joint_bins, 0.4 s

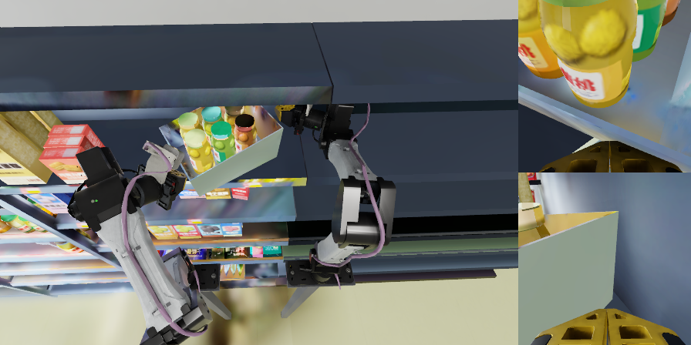R joints -6 85 62 21 -70 -1, 388 -92 84, 43 90 -1, 90 -43 -2, 0. L joints 31 47 75 -87 48 53, 168 169 69, 68 -46 -57, -58 -82 -3, 0. Camera -178 -10 576, 57 -2 -82, -4 -100 0

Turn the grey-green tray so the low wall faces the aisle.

89 112 112 129 108 129 0 65 126 127 149 111 112 0
